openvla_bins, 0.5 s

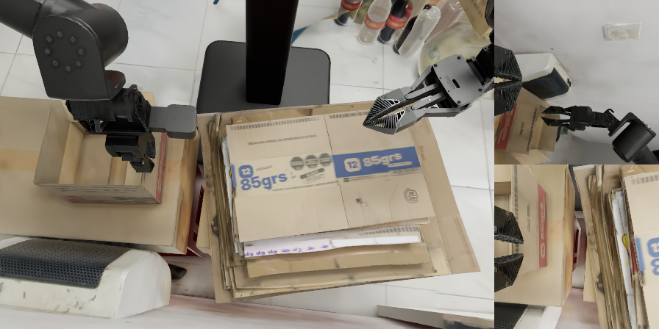R -204 -10 756, 1 32 95, -3 95 -31, 14. L 201 -69 593, -91 40 12, -36 -89 30, 0. Camera 944, 0 -33 -95

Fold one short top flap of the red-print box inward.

130 107 152 126 127 126 38 128 128 128 128 128 128 0
